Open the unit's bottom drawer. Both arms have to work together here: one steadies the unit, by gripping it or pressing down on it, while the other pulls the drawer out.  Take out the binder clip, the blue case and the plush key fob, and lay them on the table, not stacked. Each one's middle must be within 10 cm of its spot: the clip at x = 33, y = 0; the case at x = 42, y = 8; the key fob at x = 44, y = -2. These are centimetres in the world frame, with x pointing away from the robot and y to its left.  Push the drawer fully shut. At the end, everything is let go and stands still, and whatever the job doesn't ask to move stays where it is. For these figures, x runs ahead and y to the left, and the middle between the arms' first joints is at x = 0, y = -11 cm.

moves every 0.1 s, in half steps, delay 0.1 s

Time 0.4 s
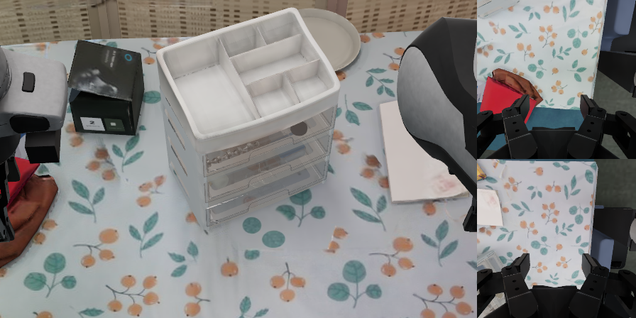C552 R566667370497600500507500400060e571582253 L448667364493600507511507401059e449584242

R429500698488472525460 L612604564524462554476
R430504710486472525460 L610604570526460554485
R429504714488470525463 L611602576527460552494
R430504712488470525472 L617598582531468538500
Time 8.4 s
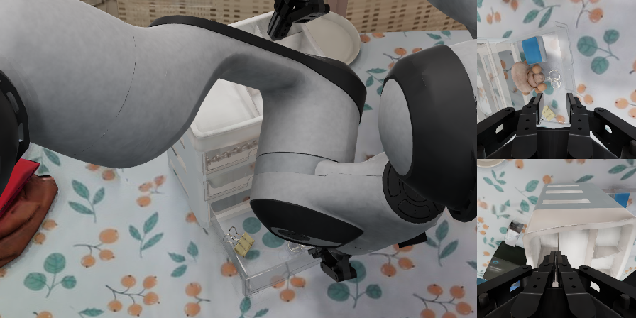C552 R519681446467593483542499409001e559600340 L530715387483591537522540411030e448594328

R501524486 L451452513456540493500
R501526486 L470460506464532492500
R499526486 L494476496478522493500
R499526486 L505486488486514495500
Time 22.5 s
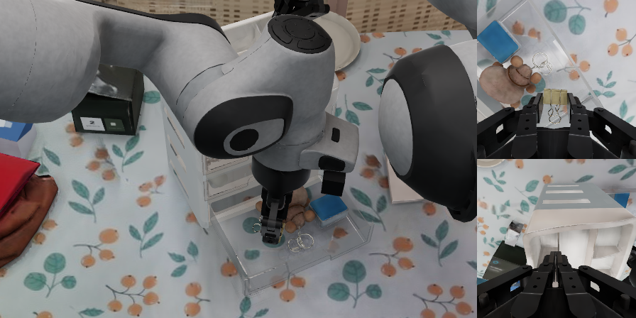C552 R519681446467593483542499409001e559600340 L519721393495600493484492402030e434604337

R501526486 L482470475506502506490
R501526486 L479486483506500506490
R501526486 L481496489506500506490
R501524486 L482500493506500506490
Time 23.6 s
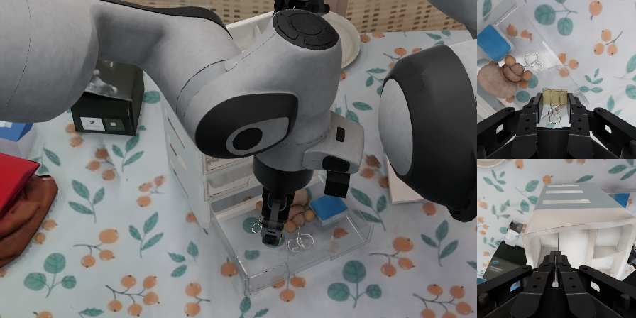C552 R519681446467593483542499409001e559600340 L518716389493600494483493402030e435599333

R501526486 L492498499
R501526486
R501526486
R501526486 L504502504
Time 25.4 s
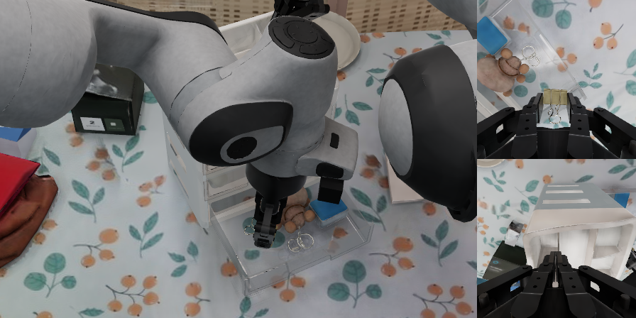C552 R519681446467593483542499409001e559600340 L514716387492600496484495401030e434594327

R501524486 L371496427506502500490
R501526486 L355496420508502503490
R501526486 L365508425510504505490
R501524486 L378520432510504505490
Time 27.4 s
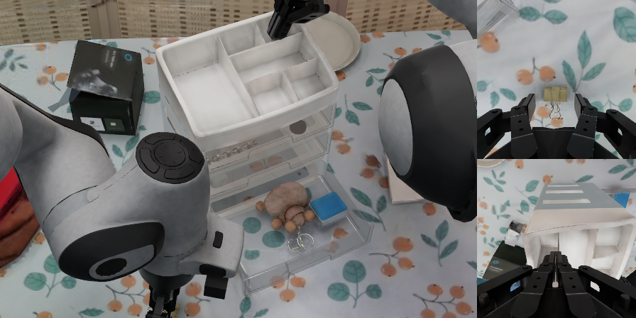C552 R519681446467593483542499409001e559600340 L483736370492600501485500401050e434587317

R501526486 L520448507
R501524486 L516418507
R501524486 L519400515
R501526486 L523396518504504506500
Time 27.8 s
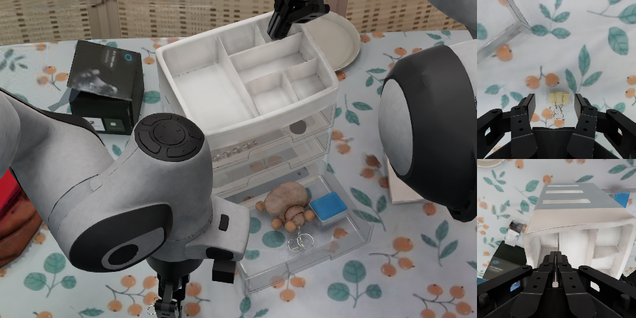C552 R519681446467593483542499409001e559600340 L487729371496600500487499401050e434585312

R501524486 L546422529505496508500
R501526486 L542450527503494508500
R501526486 L567462543504488506500
R501526486 L596472561506476502500
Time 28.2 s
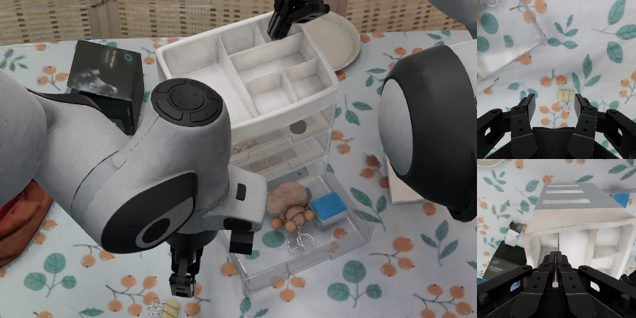C552 R519681446467593483542499409001e559600340 L492719375495600502491502400050e442580303

R501526486 L623480576508464501500
R501526486 L639490582508460499500
R501524486 L645504582504456496500
R501524486 L643516582502454494500
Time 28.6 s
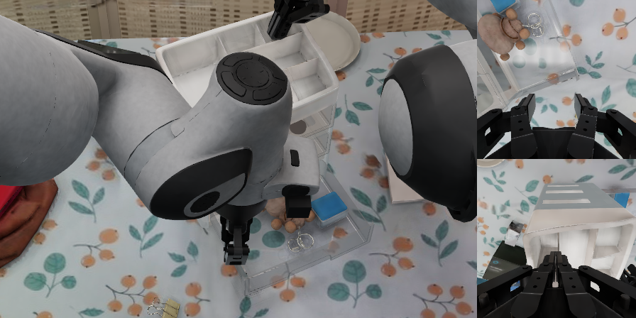C552 R519681446467593483542499409001e559600340 L507714385493599510508511401050e447583310

R501526486 L639526586500454494500
R501524486 L636532589502452496500
R501524486 L634534591502452498500
R501526486 L617544582502458500500
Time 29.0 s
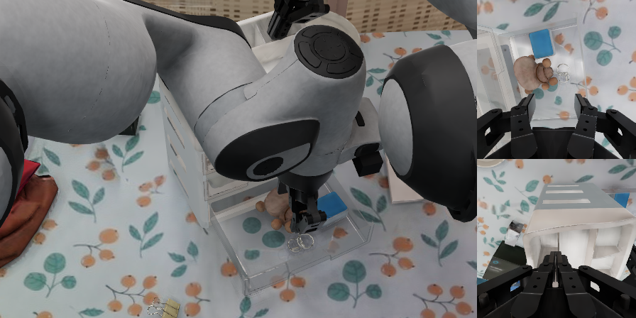C552 R519681446467593483542499409001e559600340 L527713397495599514532514406050e452590323

R501526486 L599554573500466500500
R501526486 L560572554498478502500
R501524486 L531586542498486504500
R501524486 L510584529496492506500
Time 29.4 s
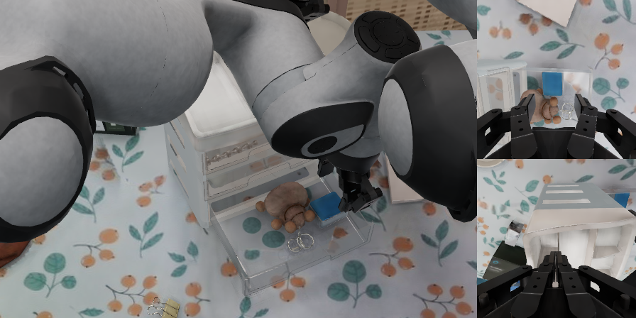C552 R519681446467593483542499409001e559600340 L541717406495599515547516413050e459600333

R501526486 L503574520496496506500
R501524486 L505554512
R501526486 L507540509
R501526486 L510530507
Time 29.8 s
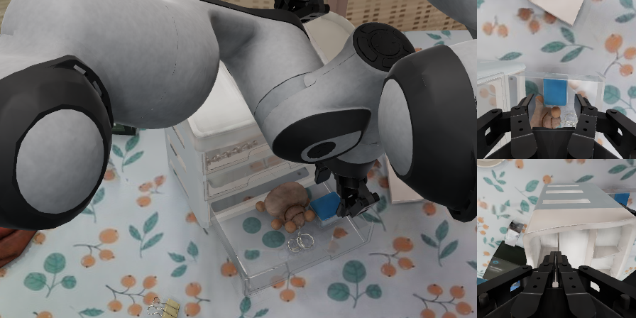C552 R519681446467593483542499409001e559600340 L540723408494599514548515414050e460604337

R501526486 L510526505
R501524486 L508528505
R501526486 L506528502
R501526486 L504530502
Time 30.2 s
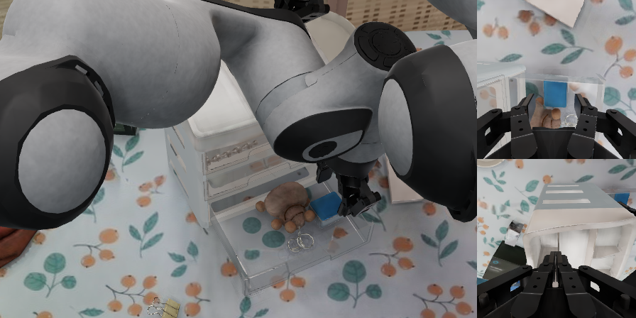C552 R519681446467593483542499409001e559600340 L541723408495599514548515414050e461604337

R501524486 L504530502
R501526486 L504530502
R501526486 L504530502
R501526486 L506526502
R501524486 L504518502
R501526486 L502508502
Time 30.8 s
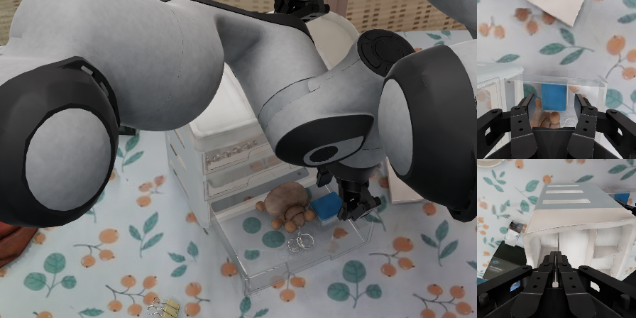C552 R519681446467593483542499409001e559600340 L541726408494599514548515414050e461606338

R501526486
R501526486 L498498502
R501526486 L498496502
R501524486
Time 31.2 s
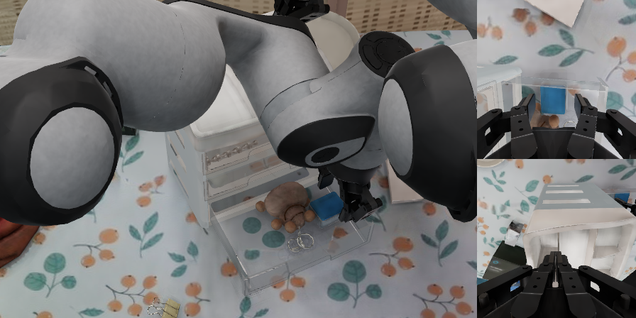C552 R519681446467593483542499409001e559600340 L542727409494599513548515414050e462607339

R501526486
R501524486
R501526486
R501526486
R501526486
R501526486
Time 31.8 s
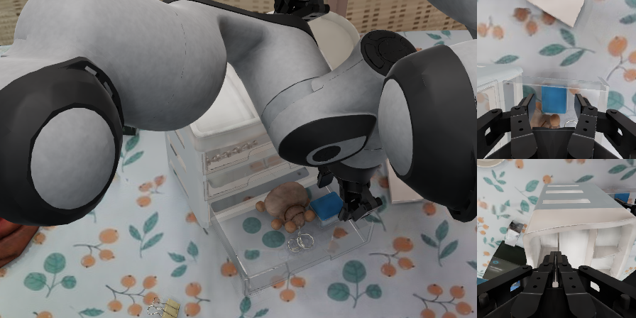C552 R519681446467593483542499409001e559600340 L541726409493599513548515414050e462607339

R501526486
R501526486 L498506500
R501526486 L498512500
R501526486 L498526502
R501524486 L496538504500502500500
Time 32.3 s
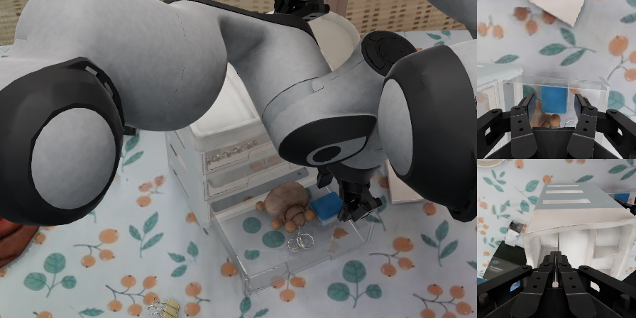C552 R519681446467593483542499409001e559600340 L541727409492599513548515414050e462608339

R501526486 L498538506
R501524486 L501534508
R501526486 L505522508
R501526486 L508512507502502494500
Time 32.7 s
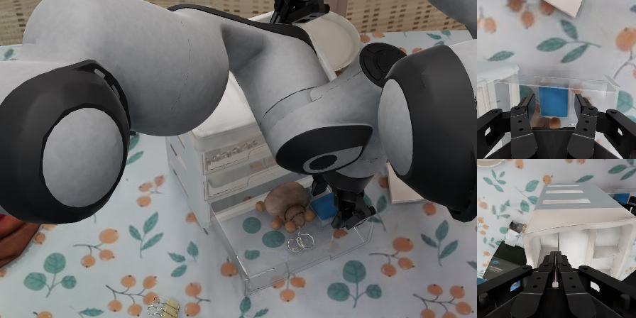C552 R519681446467593483542499409001e559600340 L539732409490599513547516413050e462610341

R501524486 L508504507502502494460
R501524486 L508500505502502494460
R501526486 L508500505502502496460
R501526486 L506500504500502496462
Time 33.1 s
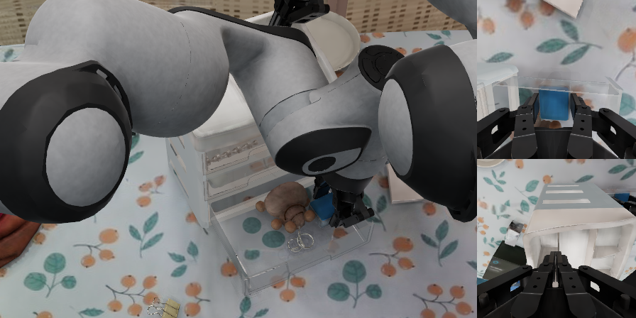C552 R519681446467593484542499409001e559600340 L540733409491599513547516413038e463610341

R501524486 L506500504500502496462
R501526486 L506500504500502496462
R501526486 L502494500
R501526486 L498490498
R501526486 L497476492
R501526486 L493460487
R501526486 L495440482
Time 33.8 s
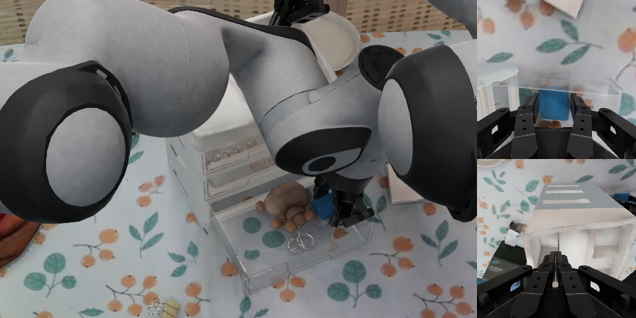C552 R519681446467593484542499409001e559600340 L540732409491599513547516413038e463610341

R501526486 L500424476
R501526484 L503416462
R501524484 L505414452
R501524482 L505426450
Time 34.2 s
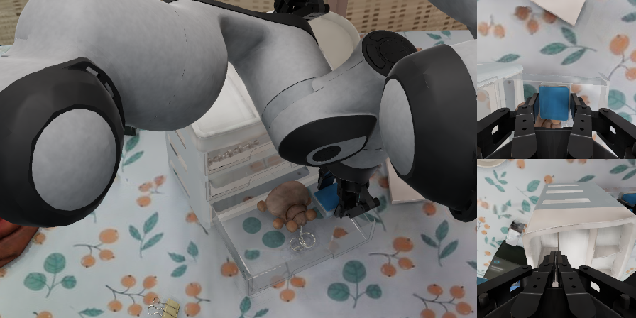C552 R519681447466593484542500409001e559600340 L542723408492599514548516414038e462606338

R501524482 L501440452
R501524482 L491460461
R501524482 L482478469
R501524482 L480490475
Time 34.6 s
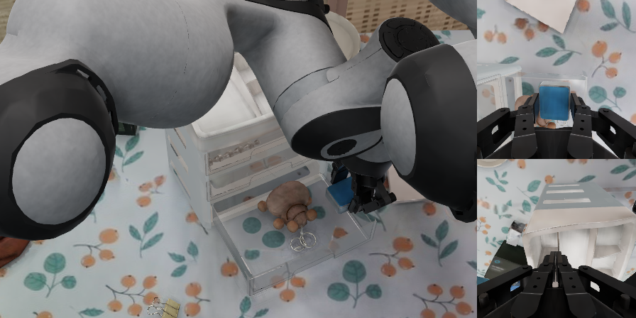C552 R519681447466593485542501409001e559599339 L544717405493599515547517414038e462602334

R501524482 L479494479
R501524482 L481494481
R501524482 L481492481
R501524482 L483490481
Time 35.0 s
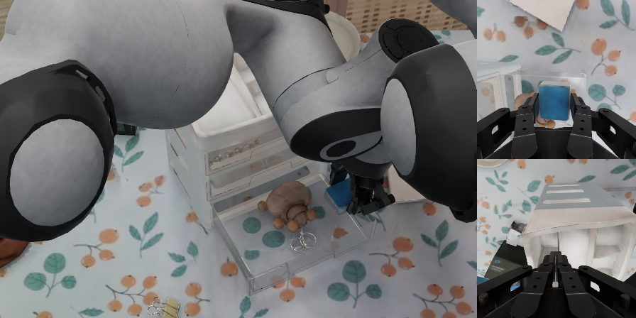C552 R519681447466593485542501409001e559599339 L544717404493599515547516414038e462601333

R501524482 L483490481
R501524482 L483490481
R501524482 L483490481
R501524482 L483490481
R501524482 L485490483
R501524482 L489492489
R501524482 L494494494
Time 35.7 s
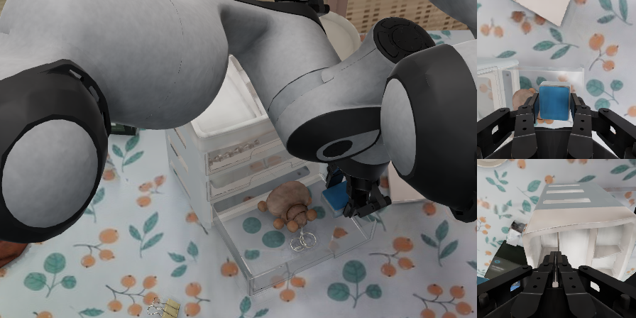C552 R519681447466593485542501409001e559599339 L542716402493599513547515413038e461600333

R501524482
R501524482
R501524482 L504502500
R501524482 L504502502
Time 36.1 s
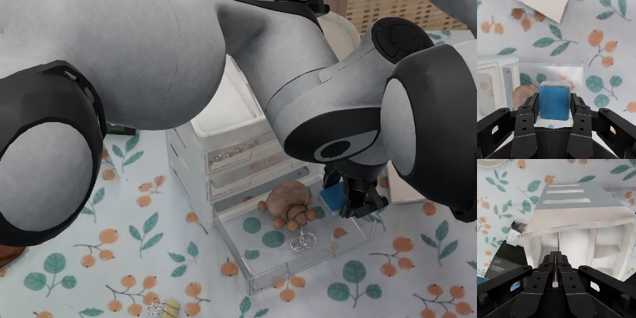C552 R519681447466593485542501409001e559599339 L541716401492599513547515413038e460598331

R501524482 L504502502
R501524482 L504502502
R501524482 L504502502
R501524482 L504502502
R501524482 L504502502
R501524482 L504502502
R501524482 L504502502
R501524482 L483502491
R501524482 L463502481
R501524482 L415500456
R501524482 L374496435
R501524482 L339492419
R501524482 L320488408506500502490
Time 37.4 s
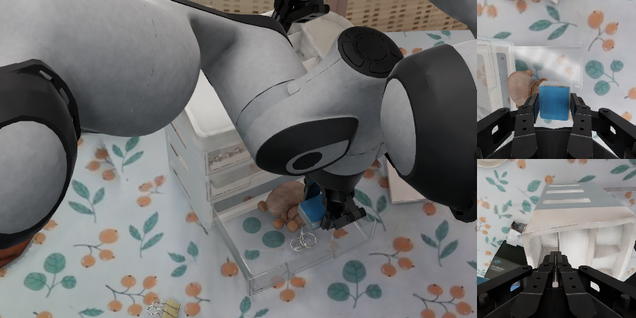C552 R519681447466593485542501409001e559599339 L532717397494599511547512412038e456594327

R501524482 L312486411506500502490
R501524482 L311486417506500504490
R501524482 L309490443502500502490
R501524482 L312492465500500500490
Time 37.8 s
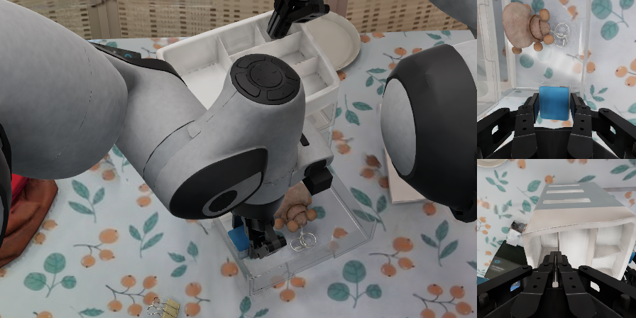C552 R519681447466593485542501409001e559599339 L507718385496600508547509412038e451583311

R501524482 L315496483498500498490
R501524482 L320498496496502498490
R501524482 L328504500494502498490
R501524482 L337506503492502495490
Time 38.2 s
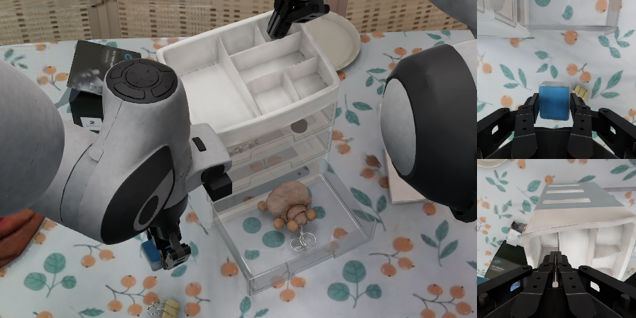C552 R519681447466593485542501409001e559599339 L478718382498600504548504413038e450579299

R501524482 L376524502494502496490
R501524482 L410542502494502496490
R501524482 L456564501
R501524482 L488584503
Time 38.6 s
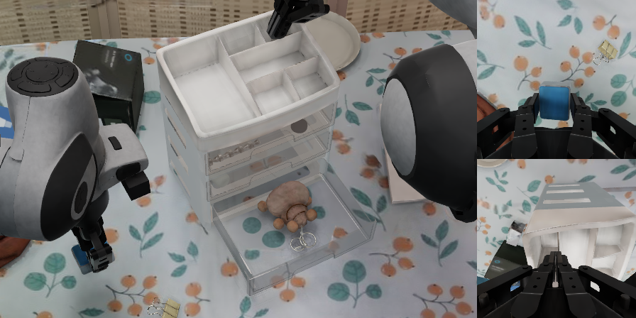C552 R519681447466593485542501409001e559599339 L456723382499600500549500413038e445580301

R501524482 L506588506
R501524482 L514584507
R501524482 L517566509
R501524482 L515546513
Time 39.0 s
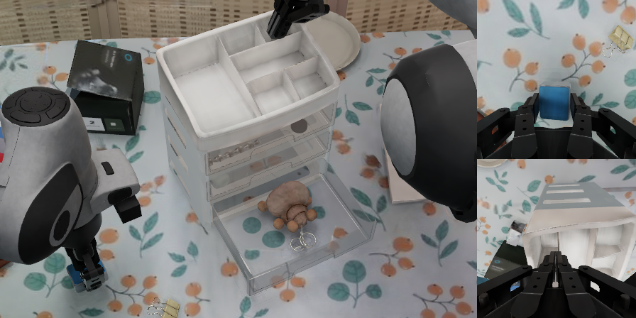C552 R519681447466593485542501409001e559599339 L455733381500600499547499412038e440582309

R501524482 L513528519
R501524482 L509514519
R501524482 L507508518504500502519
R501524482 L507506517504500502519
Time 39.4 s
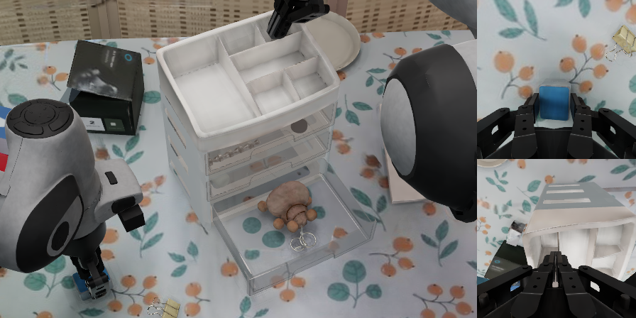C552 R519681447466593485542501409001e559599339 L456736381501600499547498412038e438585313

R501524482 L507506515502500502519
R501524482 L507506513502500500513
R501524482 L507492513
R501524482 L505478512
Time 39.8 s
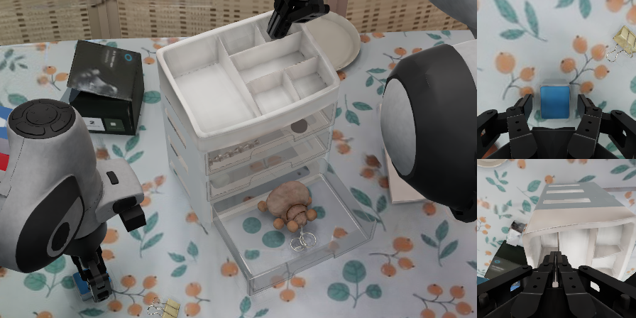C552 R519681447466593485542501409001e559599339 L456736381501600499547499412057e438584313

R501524482 L509446513
R501524482 L509416509502504502500
R501524482 L536408502502522504500
R501524482 L563408494502538506500
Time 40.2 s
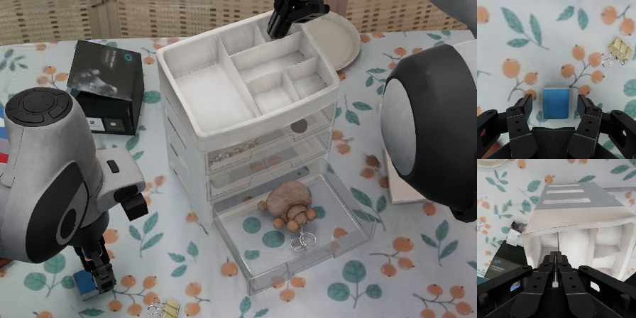C552 R519681447466593485542501409001e559599339 L458731383503600500547498412057e440583309

R501524482 L605426485502558506500
R501524482 L634444479500572506500
R501524482 L652456478500582506500
R501524482 L660460481498586504500
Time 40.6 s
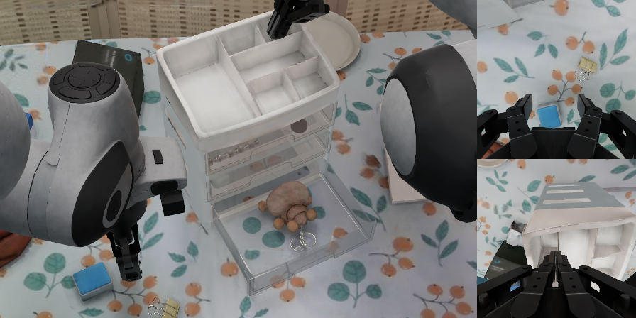C552 R519681447466593485542501409001e559599339 L477721380501600501514500401057e449579300

R501524482 L657466497498584502505
R501524482 L650468512500584502505
R501524482 L637482545500580504500
R501524482 L631494573500578504500
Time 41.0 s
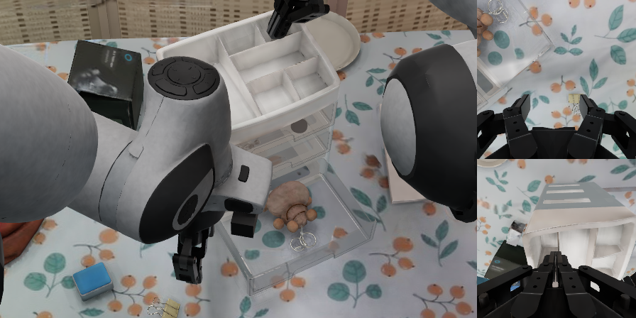C552 R519681447466593485542501409001e559599339 L497716379500600502476502403062e452580300

R501524482 L628508597498574504500
R501524482 L625518613498572504500
R501524482 L619528614496568504500
R501524482 L613536612496564504500
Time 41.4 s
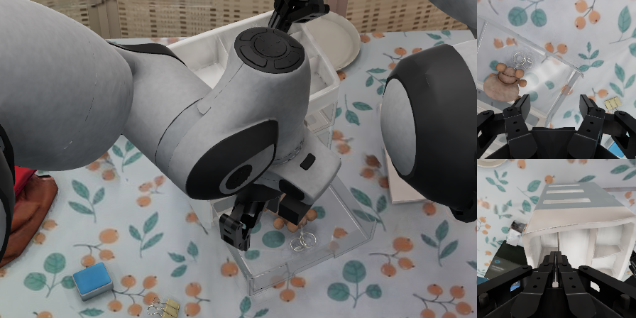C552 R519681447466593485542501409001e559599339 L515713390498600505441503419062e452585313

R501524482 L588550592496548504500
R501524482 L563562572498534504500
R501524482 L535562548498520504500
R501524482 L516554533498512504500
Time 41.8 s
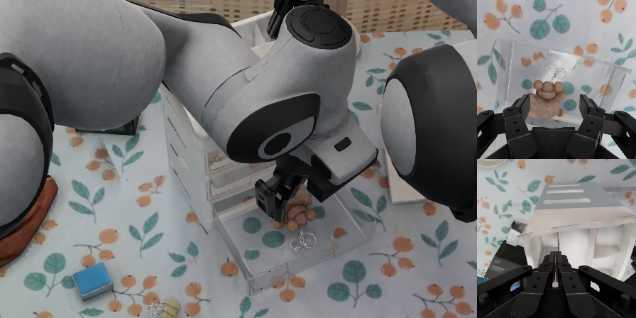C552 R519681447466593485542501409001e559599339 L527718401499600505423503436062e453594328

R501524482 L506536524500506506500
R501524482 L503520520502504506500
R501524482 L503510518504502506500
R501524482 L503506514504502506500
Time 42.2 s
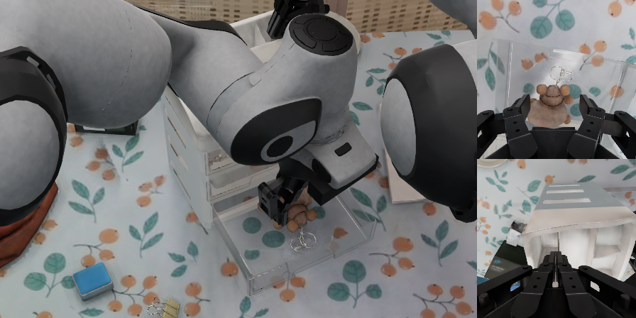C552 R519681447466593485542501409001e559599339 L528723403500600503421502438062e453599333

R501524482 L501506514502502506500
R501524482 L499508512
R501524482 L499508514
R501524482 L499508512
R501524482 L499508512
R501524482 L499510512
R501524482 L499510512
R501524482 L499510512
R501524482 L499510512
R501524482 L499510512
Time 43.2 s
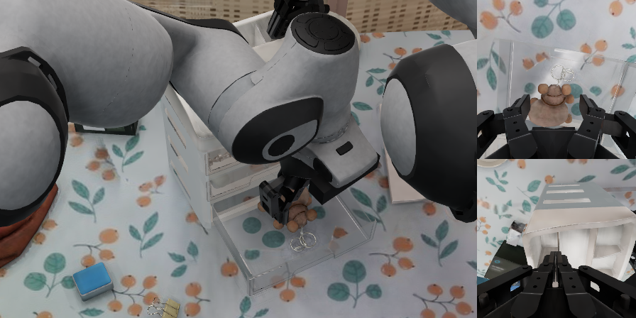C552 R519681447466593485542501409001e559599339 L528723403499600504421502438062e454599333

R501524482 L501508510
R501524482 L503506508
R501524482 L504504504
R501524482
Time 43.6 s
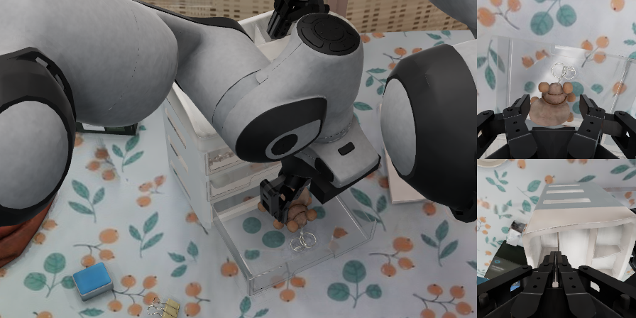C552 R519681447466593485542501409001e559599339 L529724404497600504421500439062e455600334

R501524482
R501524482
R501524482
R503512484 L498504502
R505500484 L498510502
R517476487 L498524502
R527450490 L500534502
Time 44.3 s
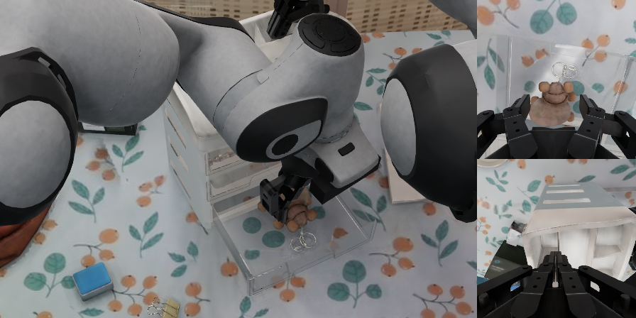C552 R519681447466593485542501409001e559599339 L528724404497600504420500440062e455600335

R573438491 L502542504
R617428492 L504546504502500496500
R655434484498502500499 L508538507
R678446476496508498499 L508532507502498494500
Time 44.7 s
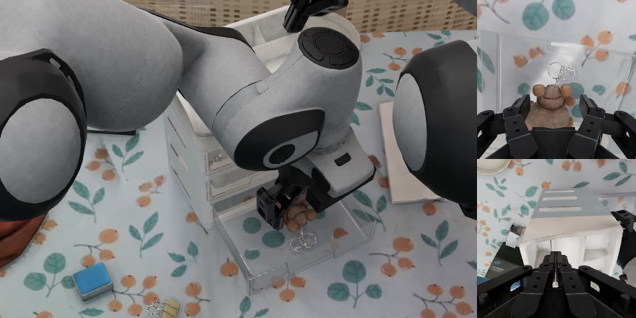C552 R527677447465592484542500409001e562598339 L527730404495600504420498440062e456603337

R652468444488532499499 L508518505
R618488414482552503499 L508508505
R580500387476570504499 L508502505502498496460
R559506374476584506499 L508500505502498496460
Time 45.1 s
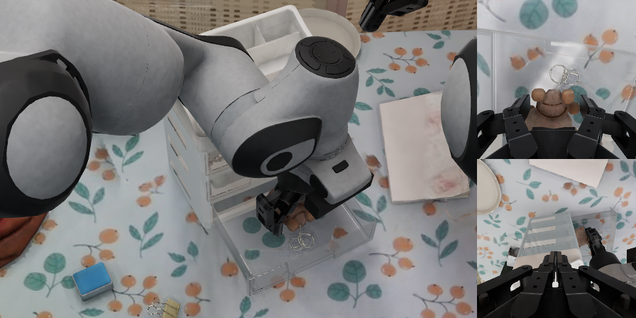C552 R551675443462591485526495403001e569594334 L527733405496600503420498440060e456605338

R549506367476590506499 L508498505502498496460
R549506363476594506499 L506500502502498496460
R553506361476596506499 L504500502502498496460
R553506361476596506499 L504500502502498496463
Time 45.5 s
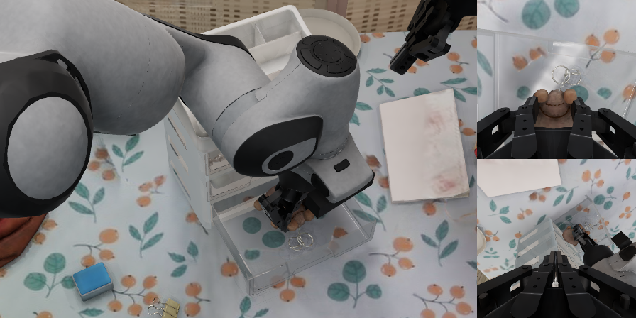C552 R560681428455589491482482403001e572585321 L527733405496600504420499440037e456605338

R553506363476596506499 L506494496502498496463
R553506367475596508499 L511488491502498496463
R537520374480586507499 L515468481502498496464
R522534379483574507499 L518448473502498496464
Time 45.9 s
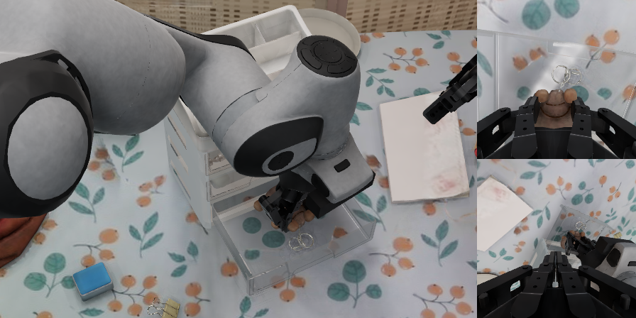C552 R571686409452587503437468430001e574579304 L528733405496600504420499440037e456604338

R491564389492548505499 L516422473502498496464
R469588398496528504499 L508402470
R456604405500516502499 L496404472
R448612412502506502499 L486416473
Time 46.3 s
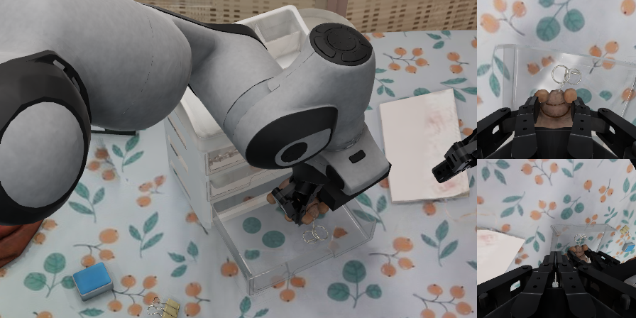C552 R570700394451587509424463446001e574577296 L533723404498600505420501440036e457601334

R453592431 L482446475
R463570449 L480470477
R478536476 L482488477
R486512497 L486494477
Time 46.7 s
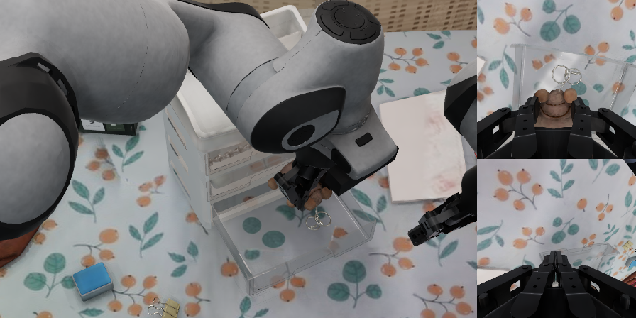C552 R565713384451587509424463447001e573577296 L532717403497600506420501440036e456597331

R491496509 L488492477
R493490514 L489490479
R491490511 L491490481
R491490511 L491488481
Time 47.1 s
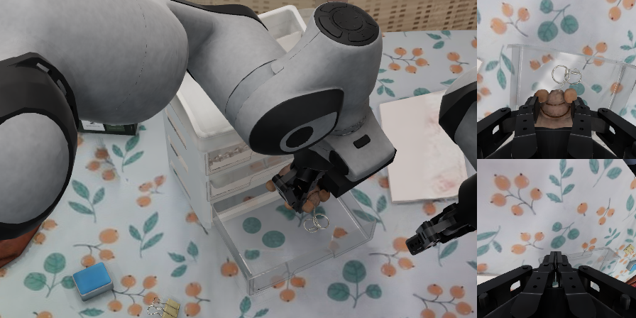C552 R564715383452587509423463447001e573577297 L532717403496600506420501440036e456597331

R491490511 L491488481
R491490511 L491488481
R491490511 L491488481
R491490511 L491488481
R495490510 L489490485
R497492508 L491492489
